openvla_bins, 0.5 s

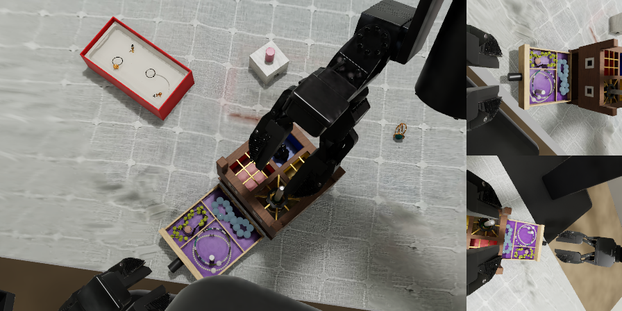R 59 27 691, -41 65 64, -75 -64 17, 40. L -127 197 786, 47 -18 87, 64 74 -20, 25. Camera 867, 0 -26 -97

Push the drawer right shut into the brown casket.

146 125 138 122 124 125 122 128 128 128 128 128 128 8
